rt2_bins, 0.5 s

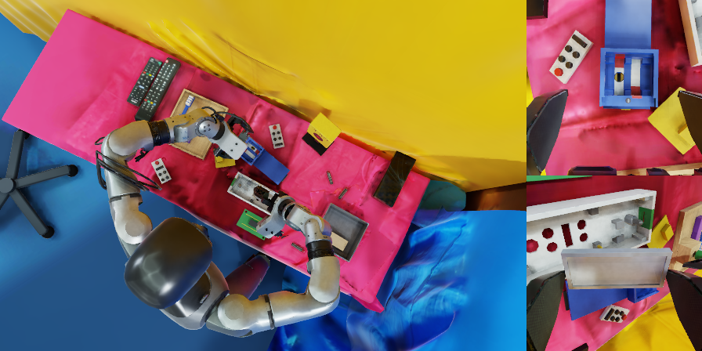R 258 -27 92, -1 59 -81, -8 81 59, 71. L 328 117 94, 22 -50 -84, -96 3 -27, 81. Camera 184 -74 1131, 11 8 -99, 62 -78 0

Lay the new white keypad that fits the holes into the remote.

0 129 126 118 89 123 131 158 128 128 128 128 128 128 0
